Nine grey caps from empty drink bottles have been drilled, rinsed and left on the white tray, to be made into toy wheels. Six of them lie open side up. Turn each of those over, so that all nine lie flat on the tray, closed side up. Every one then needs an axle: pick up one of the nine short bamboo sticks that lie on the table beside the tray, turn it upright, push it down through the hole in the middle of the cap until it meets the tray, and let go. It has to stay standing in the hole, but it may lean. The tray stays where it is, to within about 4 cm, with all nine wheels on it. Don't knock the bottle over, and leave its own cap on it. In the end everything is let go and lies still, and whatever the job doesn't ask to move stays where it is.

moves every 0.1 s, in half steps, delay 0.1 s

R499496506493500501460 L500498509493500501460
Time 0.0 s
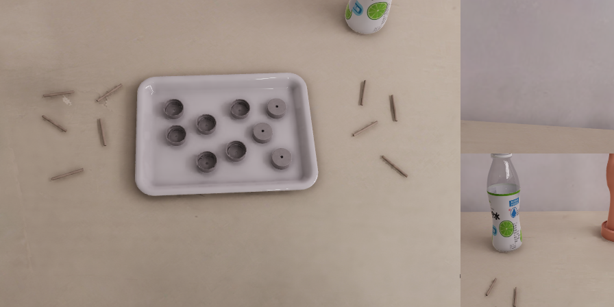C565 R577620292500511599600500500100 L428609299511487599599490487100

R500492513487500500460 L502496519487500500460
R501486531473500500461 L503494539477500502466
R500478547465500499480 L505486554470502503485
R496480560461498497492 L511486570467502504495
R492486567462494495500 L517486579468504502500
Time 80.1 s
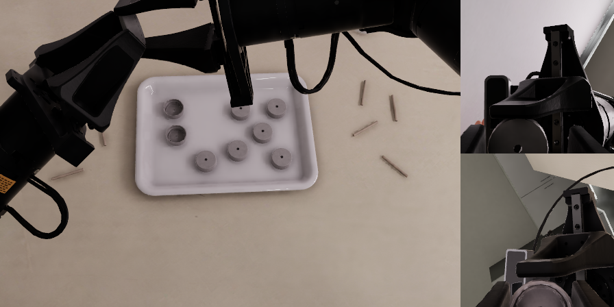C565 R479587316403524497522585453029 L483584315570462560540451423043

L501506507
L499508506
L500508504
L500508504496498503478
L500506504496498503478
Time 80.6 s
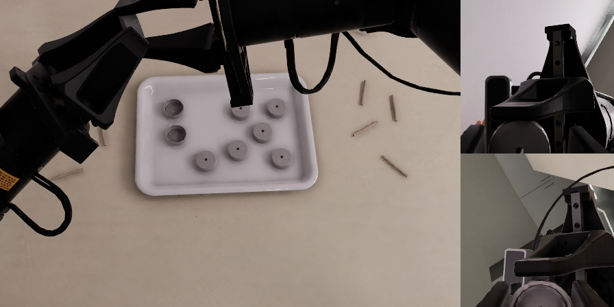C565 R479587316403524497522585453029 L483585316570462561541451423033

L501504503497498501488
L502502501499500502494
L501502498499500502494
L500502500500500500494
R498500499502498501516 L500502500500500500504
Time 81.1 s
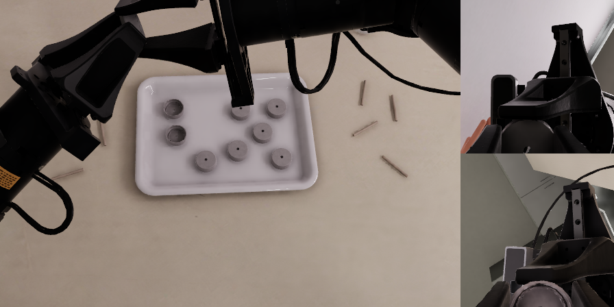C565 R479587316403524497522585452029 L483585316569463562542451424028

R498500499502498501516
R498500499502498501511
hold
hold
hold
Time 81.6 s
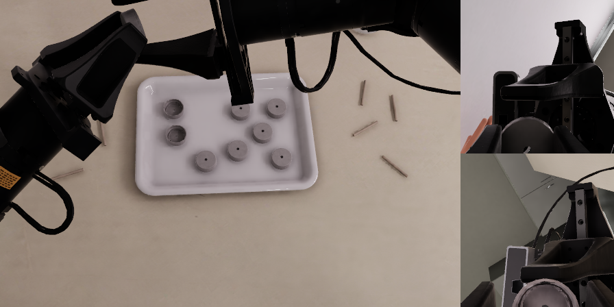C565 R479587316403523497522586454043 L483585317569463562542450424028

R514504513500502500500
R530508525501506498500
R542532533505508489500 L488512492499500502500
R546558533510508478500 L476522484496500503500
R534562521510504478500 L476522482
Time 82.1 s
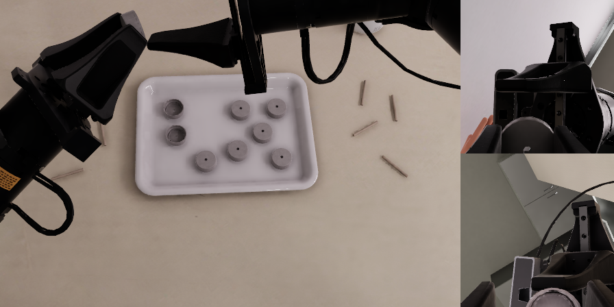C565 R484589321404526502523587456043 L482587316569465563543450425028

R528576511516502472500 L479534499492496512500
R523584507518502467500 L483546516488490521500
R520572505516502472500 L488542521488490521500
R521572501518502471500 L500548538485488526500
R523572498521498470500 L510548554485486531500
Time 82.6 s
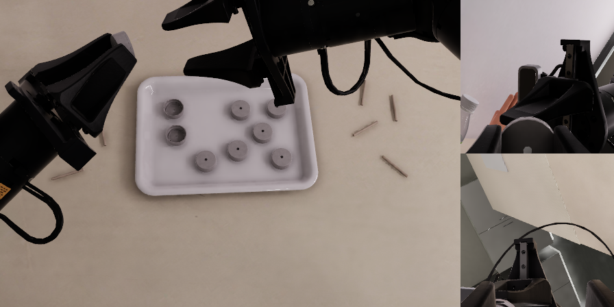C565 R489604322410543505538585464043 L480595318570477567551450430028

R520562496520498472500 L513538553489488528500
R523564498521496470500 L515540561488488530500
R529568496522496468500 L521544563485488531500
R524556496519496474500 L517538552487490527500
R529560496523494471500 L517544552485490531500
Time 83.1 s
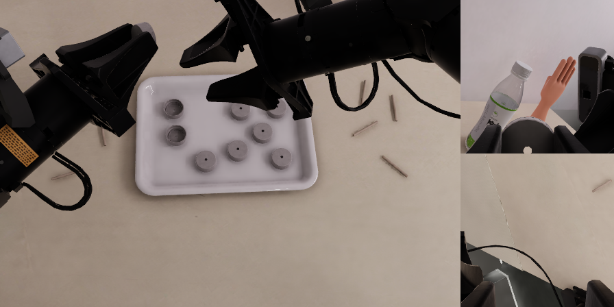C565 R494615322418557508554581475043 L483604328568496573565456438028

R533564496524492467500 L518550555482492533500
R529550496521492475500 L515540543485494526500
R531552495523490471500 L516548541484494530500
R536556495526488468500 L519554544482494533500
R528544498521492475500 L515540534487496527500
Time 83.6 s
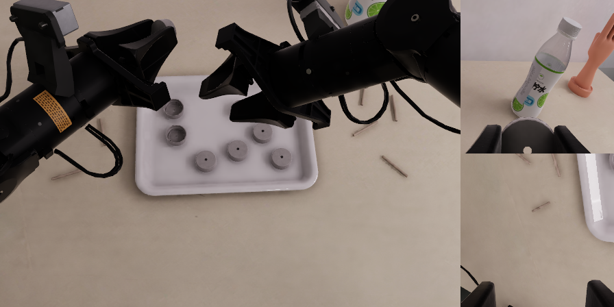C565 R499626321429569512569572490043 L486614337563518576576465445028

R532546498522488473500 L514546531484498528500
R537548498525486470500 L516554532483498532500
R544554497530482466500 L520566532477500538500
R548554496531480464500 L521572530476502542500
R547550498531476464500 L519572520473504543500
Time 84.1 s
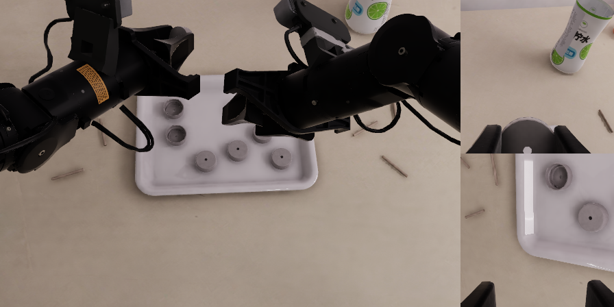C565 R507636321442580517581558507043 L490626344556541572583477449028

R547546498531476464500 L520572514473506543500
R545542499532474466500 L517570506472508540500
R543540498532472466500 L518568500472510540500
R540536499531470468500 L517566493472512540500
R540532499531470468500 L515564487469514536500
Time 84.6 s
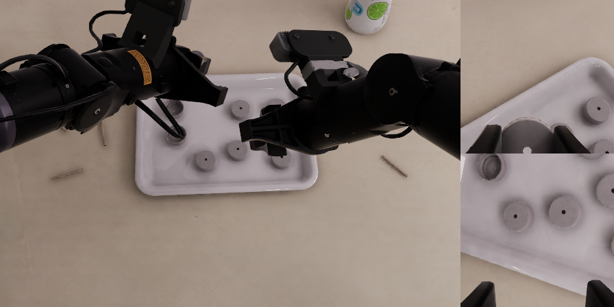C565 R517646320458588524588533534043 L494643346542571557584493446028

R538528500531468468500 L514564480470516534500
R535524501530468470500 L514564476469516532500
R524516500521476479500 L510544480478512523500
R517510502516482485500 L505538485486508515500
R511506501514488489500 L504532491491504509500
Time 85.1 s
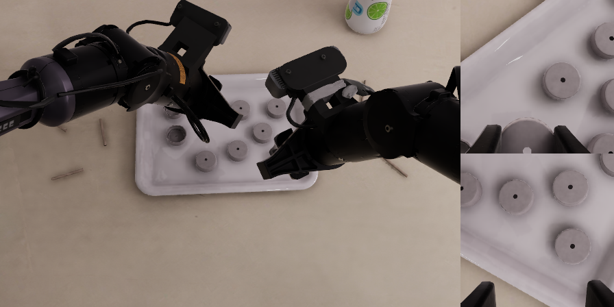C565 R523651320468590530584512553043 L496656342531587539579500439028

R509506500513488491500 L505532494493502505500
R509504500511490490500 L503528495493502505500
R507504499508490493500 L502522496496502505500
R507502499507494495500 L503510499
R505502498506494496500 L503508499
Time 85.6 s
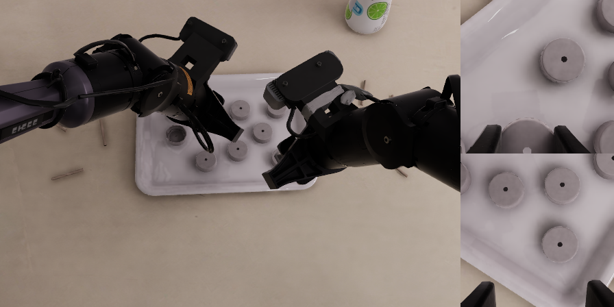C565 R524652320471590532581505559043 L496663340528589535578500437028

R504500500506494496500 L502508501
R504500500507494495500 L502510501
R504500500509494495500 L502512501
R504502500508496497500 L501512498
R503500499505498498500 L499510497
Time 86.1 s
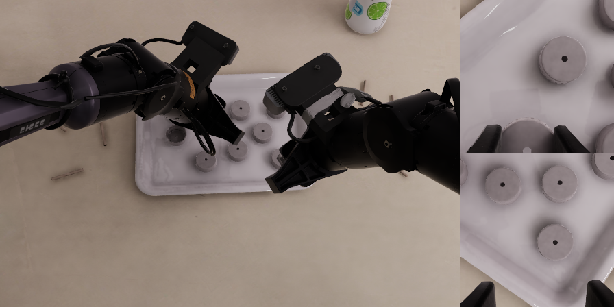C565 R525652320472590533579502561043 L496665341528589535578500437028

L499506497
hold
hold
hold
hold
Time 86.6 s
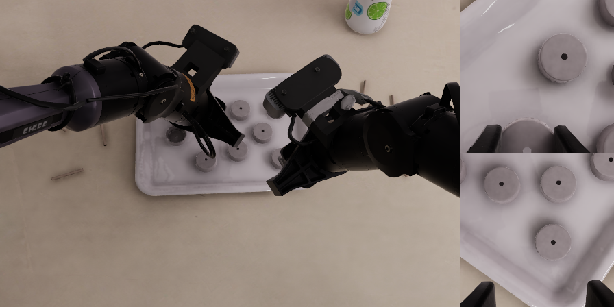C565 R525652320472590534578501562043 L496666340528589535578500437028

hold
hold
hold
L496512503
L496528505
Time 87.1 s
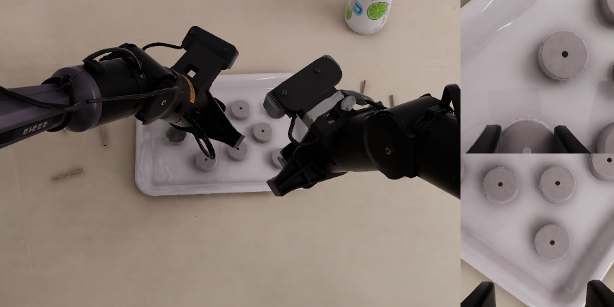C565 R525652320472590535578500562043 L496666340528589535578500437028

L496536505
L495540502
L494532504
L494526504
L495516506
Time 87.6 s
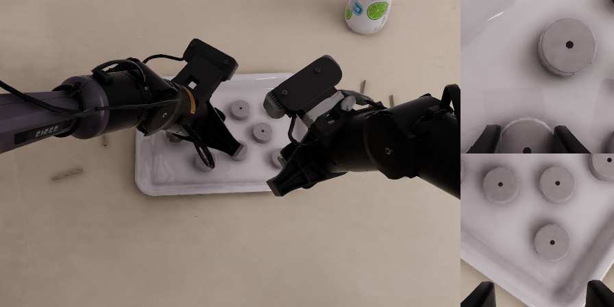C565 R525652320472590535578500562043 L496672340529589535577500437028

L493510505
L493506505
L494506504
L494506504497498501514
L492506503497498501509
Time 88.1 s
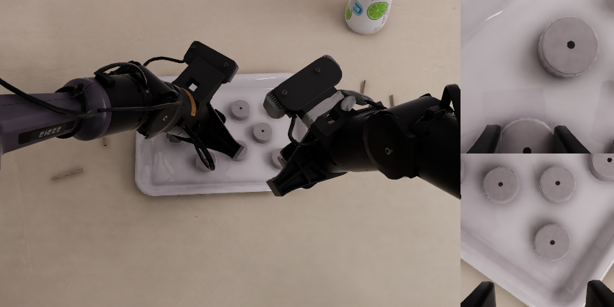C565 R525652320472590535578500562043 L496673340529589535577500437032

L495506502
L496502503
hold
hold
hold
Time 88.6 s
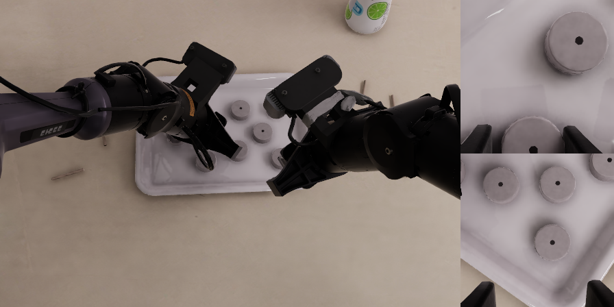C565 R525652320472590535578500562043 L496674340528589535578500437037

L502484501
L502468501
L498440508504498497500
L495414515508494493500
L497420516510494494500
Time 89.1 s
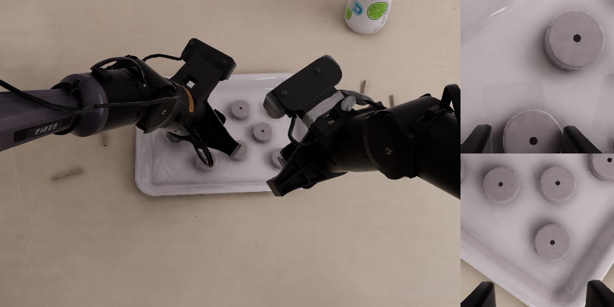C565 R525652320472590535578500562043 L495669340528590535578500437037

L483424525515488487500
L471426533518484482500
L469434532518484482500
L461434535521480479500
L456434537526478475500
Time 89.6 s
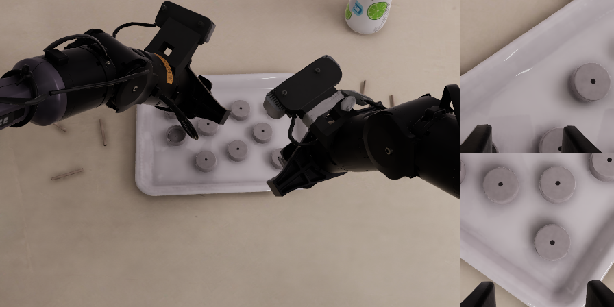C565 R525652320472590535578500562043 L490655346532583546584497445037

L470450526520484481500
L465446527524484478500
L458440527525482476500
L471450519520488481500
R482502509 L465442518522486477515
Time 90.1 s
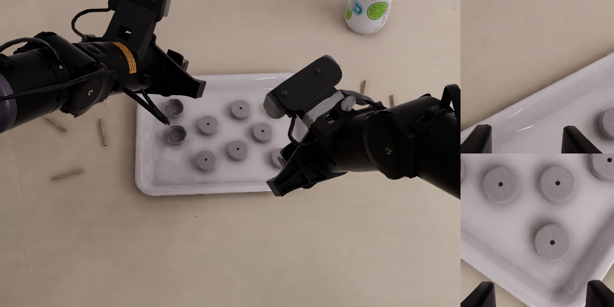C565 R525652320472590535578500562043 L482646352536571561590492456037

R465502521498504499500 L459436516526484475515
R468502520 L471446510521488479509
R456506528496508498500 L469446509522488477500
R443512530493508497500 L466444506522490477500
R437514534492510498500 L466444501522490477500
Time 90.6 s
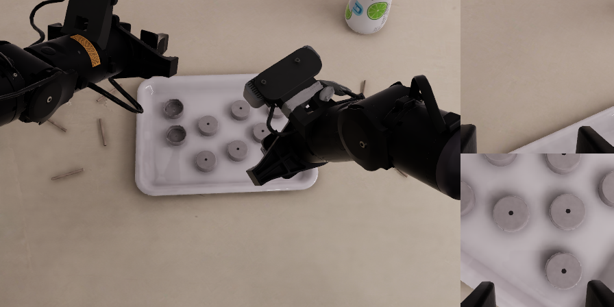C565 R518652325473589536580500560043 L475637354538558572592485463052

R430516531495512497500 L465440499523492475500
R426520529495514497500 L467440495525492476500
R423522532495516496500 L466438493524492474500
R450518521495512496500 L478454494517496484500
R449520518497512496500 L479454492518496482500
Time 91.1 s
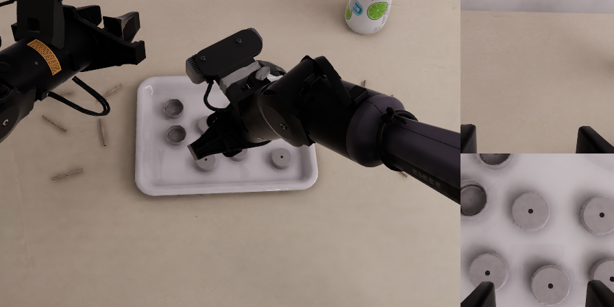C565 R502655331476590536585501553043 L467627355540542582592477467052

R442524519499514497500 L476450486520496481500
R427528523501516498500 L469442481522494477500
R451522514499512497500 L480454486518496482500
R455532512501512498500 L476448480521498479500
R455544512502512496500 L468438469526498475500
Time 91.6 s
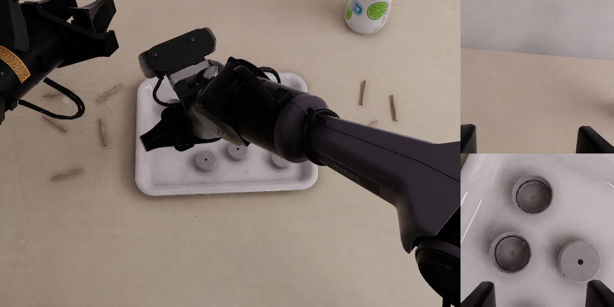C565 R491659334479590539588500548043 L463620353540530587590471469052

R464540511501512498500 L474446472522498477500
R481538507499508497500 L477442465525500476500
R495532502 L478444463525502476500
R500528504 L475446459525502476500
R497520505 L487460472517502484500
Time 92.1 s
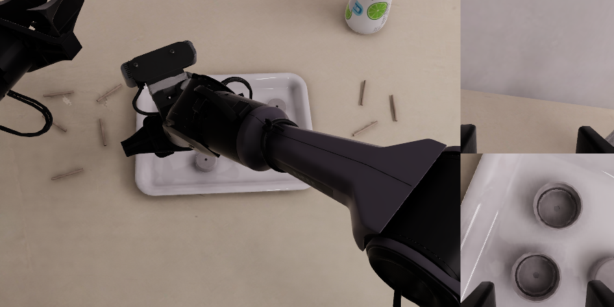C565 R486666335482590540590499543043 L455610347540509591586461466052

R497512505 L493466472513504486500
R498508504 L493470472512504488500
R498504504 L493472472513504486500
R498504504 L495474473512504488500
R498504504 L498476477511504490500
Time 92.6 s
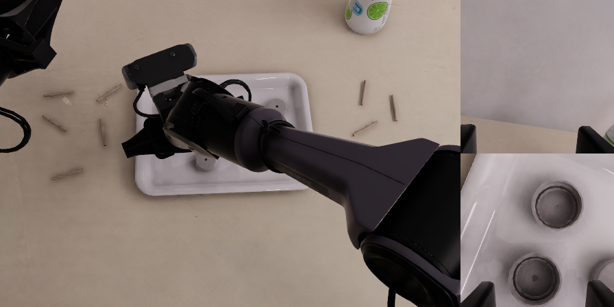C565 R486667335482590540591499543043 L453605343541500591583458463052

R498504504 L500480482508502493500
L500482482507502495500
L500484482508504493500
L499482479509504491500
L498484481508504493500
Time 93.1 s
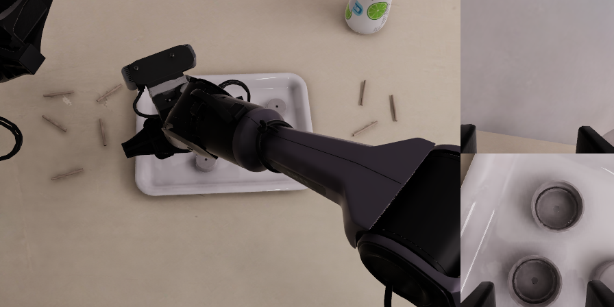C565 R486668335483590540590498543043 L452603341541494591581456461052

L502486486506504496500
L503490488505502498500
L504492491
L504492491
L503492493
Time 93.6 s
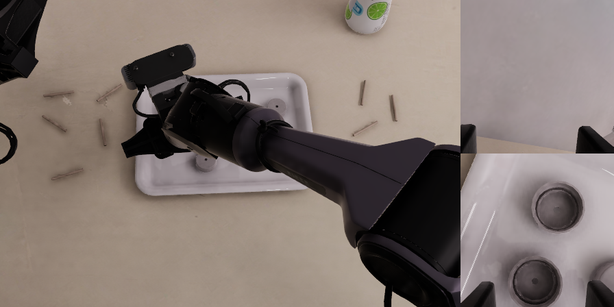C565 R486668335483590540590498543043 L451602340541493591580455460052

L503494493
L504496495
L504498497
hold
hold
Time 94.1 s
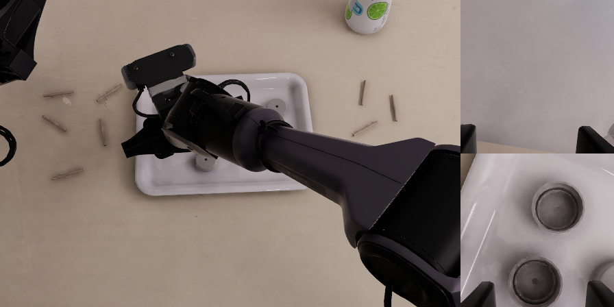C565 R486668335483590540590498543043 L452601339541491591580455459052

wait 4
R497506507
R494512517
R495518515
R499520511
R504526506
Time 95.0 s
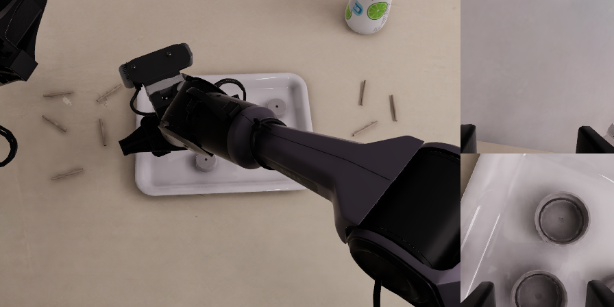C565 R485670337483590540591498542043 L452601339541491591580455459052

R503528504
R504526502
R506526501
R507520499
R508518497
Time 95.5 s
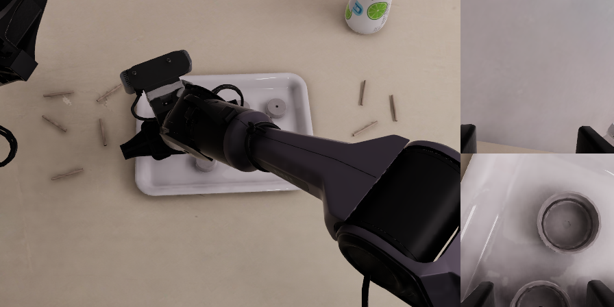C565 R484674337482589541590499543043 L452601339541491591580455459052

R508512497
R508508497
R508508497
R508508497
R508508497499500497477
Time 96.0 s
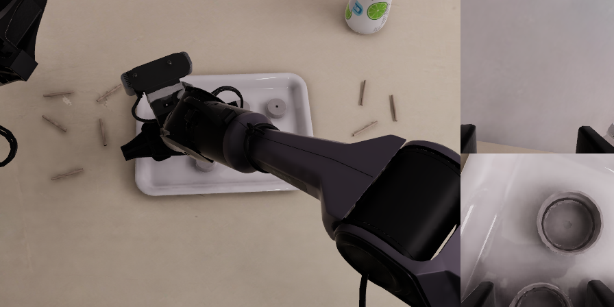C565 R484675338482589541590499543043 L452601339541491591580455459052

R508508497499500497477
R508508497499500497487
R508508497499502497493
R508506497499502497493
R508506497499502497493
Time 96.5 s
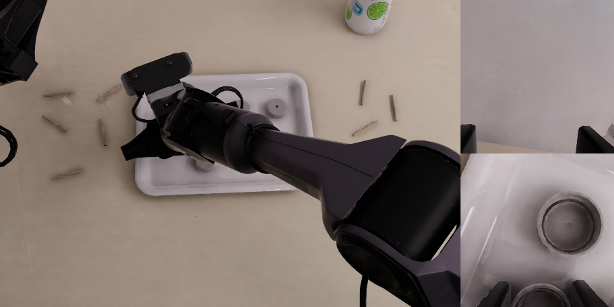C565 R484675338481589542590499543028 L452601339541491591580455459052

R506490496
R505474498
R510446494493506501490
R512420493488512507490
R504422495490512511490
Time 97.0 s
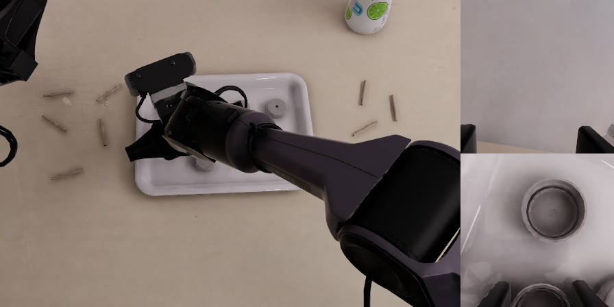C565 R488672336486591538592498540028 L452601339541491591580455459052

R500426496486516520490
R500434491482522524490
R503436484475526530490
R502436481471528533490
R498434477470526534490
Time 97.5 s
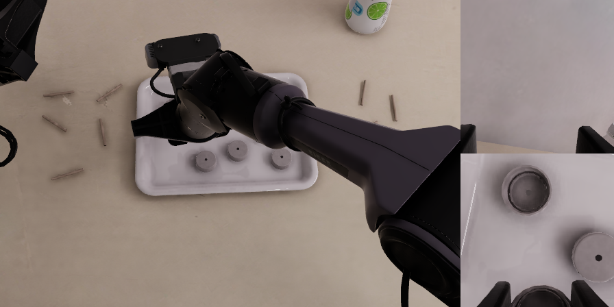C565 R490663333479594527596514524028 L452601339541491591580455459052

R496436476468526534490
R491432473469524536490
R488428474471522537490
R483420474472520540490
R481414475472520540490
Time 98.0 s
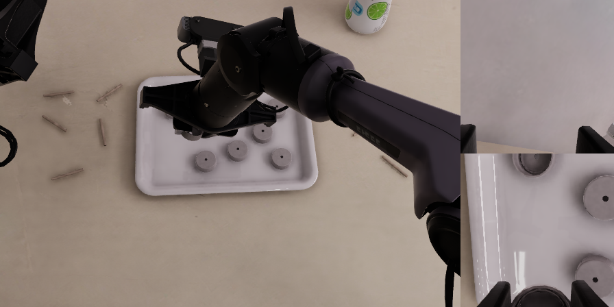C565 R490653328464592512593537499028 L452601339541491591580455459052

R478408476473518543490
R478404476475516543490
R477398478476514546490
R476392480478512547490
R477386482479512548490 L512498488502506496500
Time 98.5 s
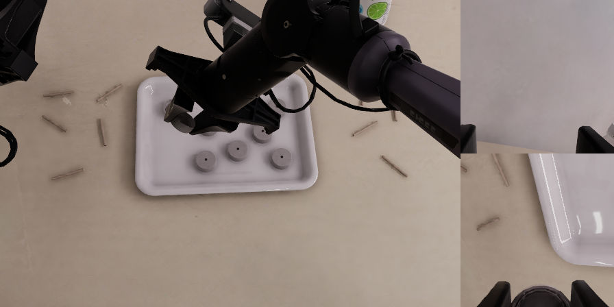C565 R487638323442581501579557477028 L452601339541491591580455459052

R479382483481510549490 L525494476503512495500
R484408488487506536490 L522494477503512495500
R485408489490504535490 L536490462506518492500
R487402489491504538490 L549488448508524488500
R489408490493504534490 L547490447508522488500
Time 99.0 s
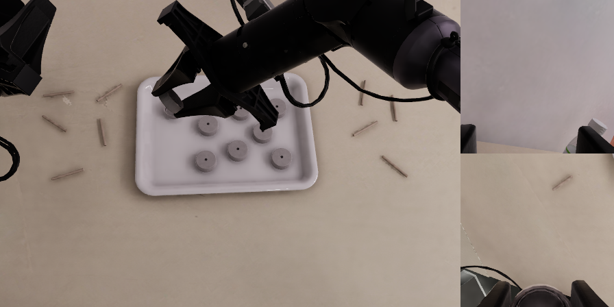C565 R484623322424565498562570464028 L457600333548487586574454451052

R493398492493504537490 L548488441508526488500
R494394490494504539490 L549488435507528486500
R495398491495502538490 L545488438506526487500
R497392492497502539490 L545486435507528486500
R500390491497502539490 L542484436507528486500
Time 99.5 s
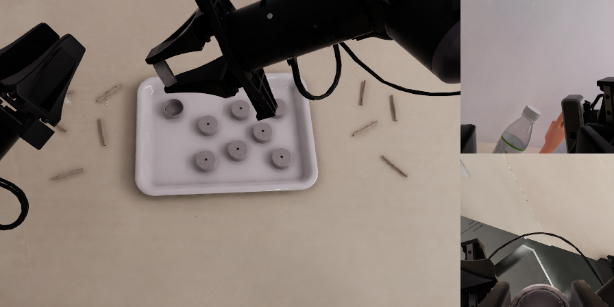C565 R484610321413550498546578456028 L466597322560479577562451439052

R503392490499502539490 L540484439507526486500
R502418492501502529490 L526488459504518491500
R493418483501498529490 L531476473507516490500
R483410474501498531490 L537462478509516486500
R481420471501496525490 L535462488509514486500
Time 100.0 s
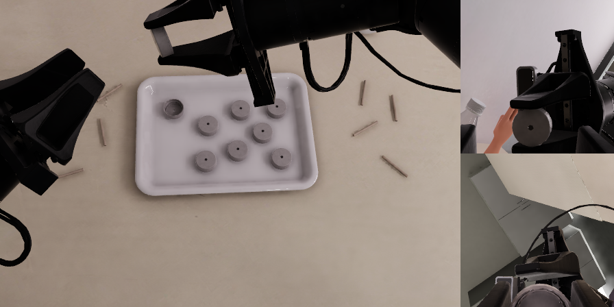C565 R483596320405531499528583451028 L474593311569469565546450427052

R480438473503496517490 L521470501507506490500
R481456475504494511490 L514478509504502495500
R479464474505494509490 L513482511504502497500
R481464480505496509490 L513484511
R485464484505498509490 L509490509
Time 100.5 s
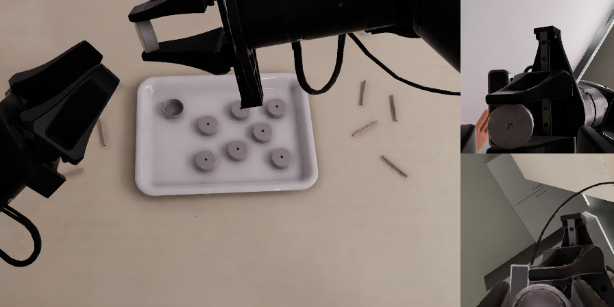C565 R480592317404527497525583451028 L477589311570464562542450424052

R490464489505498509490 L505494507
R495464493505500509490 L505498509
R494464495505500509490 L505498509
R495466496505500509490 L505498509
R495466496505500509490 L503498508
R495470496505500507490 L504500506
